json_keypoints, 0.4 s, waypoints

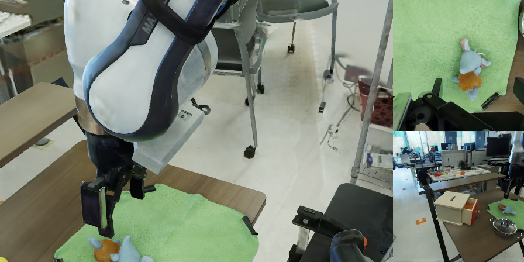R 588 36 111, -1 0 -100, -17 98 1, 89. Camera 207 425 601, 46 -71 -54, -84 -54 0
{"arm": {"points": [588.7, 35.2, 230.7, 597.0, -17.9, 110.4, 578.2, 89.2, 111.0]}}

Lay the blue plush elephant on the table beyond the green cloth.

{"arm": {"points": [604.4, 30.7, 220.3, 614.3, -23.0, 100.4, 594.1, 83.9, 100.2]}}
